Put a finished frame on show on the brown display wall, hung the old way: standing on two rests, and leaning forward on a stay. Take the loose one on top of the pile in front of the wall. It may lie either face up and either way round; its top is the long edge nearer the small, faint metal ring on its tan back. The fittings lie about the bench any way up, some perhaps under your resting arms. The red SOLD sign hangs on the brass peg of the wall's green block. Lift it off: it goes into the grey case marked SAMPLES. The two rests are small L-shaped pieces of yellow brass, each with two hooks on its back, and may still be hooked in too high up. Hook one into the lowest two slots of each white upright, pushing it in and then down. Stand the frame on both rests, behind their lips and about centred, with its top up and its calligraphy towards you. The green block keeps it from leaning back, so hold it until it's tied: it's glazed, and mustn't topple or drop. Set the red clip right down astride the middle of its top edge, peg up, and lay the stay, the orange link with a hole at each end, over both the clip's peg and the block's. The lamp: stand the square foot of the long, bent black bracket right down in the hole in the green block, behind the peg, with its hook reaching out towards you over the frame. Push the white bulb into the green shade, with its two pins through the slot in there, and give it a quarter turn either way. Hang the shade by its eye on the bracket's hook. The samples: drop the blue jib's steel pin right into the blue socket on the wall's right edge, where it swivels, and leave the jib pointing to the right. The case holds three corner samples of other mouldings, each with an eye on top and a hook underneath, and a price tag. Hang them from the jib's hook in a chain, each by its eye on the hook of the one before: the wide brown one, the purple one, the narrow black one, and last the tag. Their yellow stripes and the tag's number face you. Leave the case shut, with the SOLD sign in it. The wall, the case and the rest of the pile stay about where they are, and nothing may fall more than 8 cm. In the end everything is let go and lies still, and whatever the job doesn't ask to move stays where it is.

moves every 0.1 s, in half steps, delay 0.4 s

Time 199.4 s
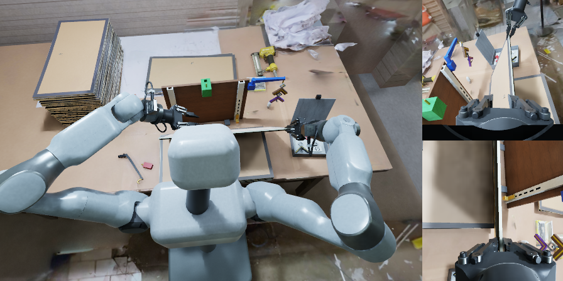C562 R578738388474583550493447584010e581640266 L488705382577558527508533406029e382639290

R495492516494498500490 L525502514500502496500
R495492516494498500490 L527500514
R495492514494498500490 L525502516500500496500
R495492514492500501490 L523504516
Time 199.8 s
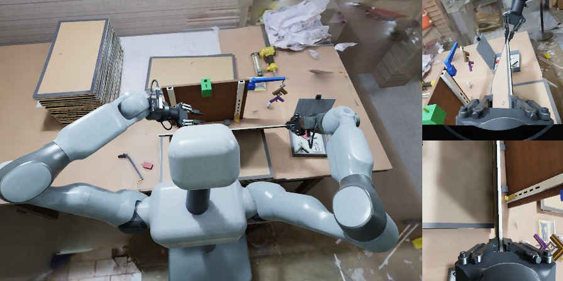C562 R578736390474585546493451587010e583639270 L494705385579556526509532406029e385637295

R495494516492500499490 L519506519500502496500
R495494516494500498490 L522506520
R497496516494500498490e508496527 L522506522500500496500
R497496516494500500490 L524504520
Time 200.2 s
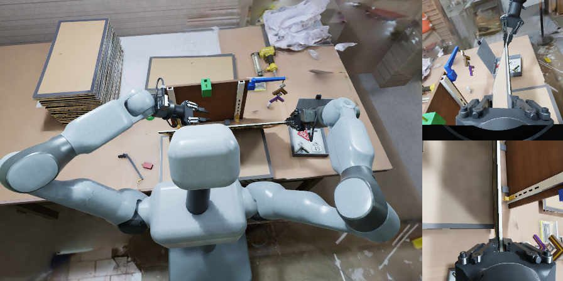C562 R578734393474587542492455589010e585638275 L499706388581553525509532406029e388636300

R497496516492498501490 L522506520500502496500
R497494516492498501490 L522506520
R497496514494500498490 L518506521500502498500
R497498508 L513502511
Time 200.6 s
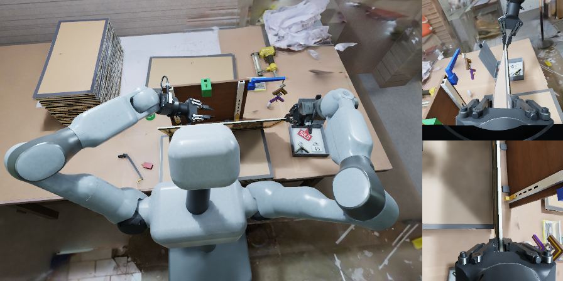C562 R577733396474589538492459591010e585637281 L503707392582551524509531405029e390635306

R497498508496500498490 L509508509
R499498510 L511512509500500498500
R499498510494500500490 L511514509
R499498508 L511514509
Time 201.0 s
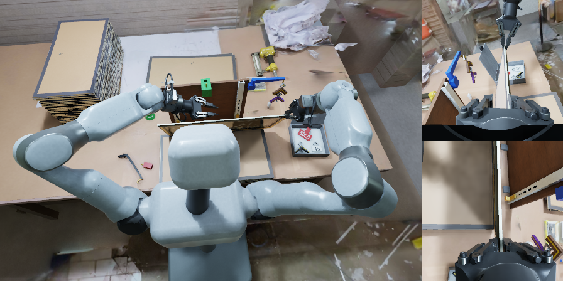C562 R577732399474591534492463593010e585636287 L507708396584550523508531405029e393635312

R499498510496500498490 L511512509
R499498508 L509510507
R499500508496500500490 L508508505
R498500506 L508508505e499506514
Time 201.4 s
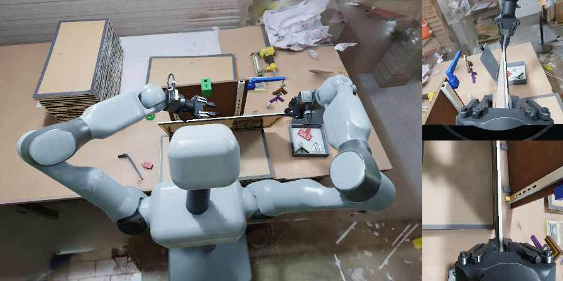C562 R577731401475592531492466594010e585635290 L509710397584549523508530405029e394636315

R498500506496500500490 L506508506502500498500e497508514
R498500504 L504508506
R498500504 L504510504
R498500504496500498490 L504510504
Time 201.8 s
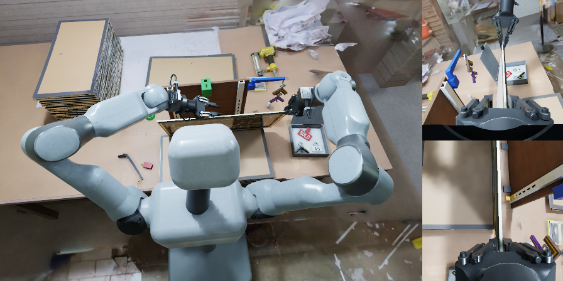C562 R577730403475592529492468594010e585635293 L510712399584549523508530405029e395636318

R498498506 L504510506
R498500504 L504508506
R498500504498500500490 L506508506
R498500504 L506508506
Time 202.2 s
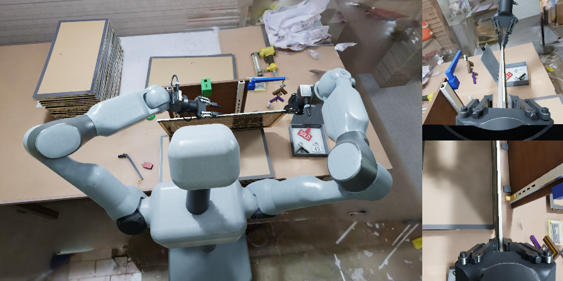C562 R577730404475593527492470595010e585634295 L512713400585548523509531405029e395637320

R498500504496500500490 L506508506
R498498504 L506508506500502500500
L504504504
hold
